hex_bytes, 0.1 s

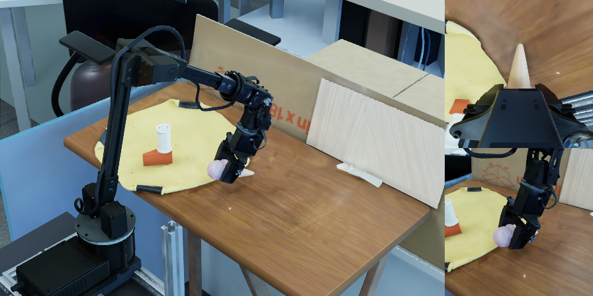R 8 818 1094, -39 91 -11, 26 0 -96, 41. Camera 861, 0 57 82, 100 0 0

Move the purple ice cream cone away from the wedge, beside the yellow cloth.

8158108198058087FE7F3
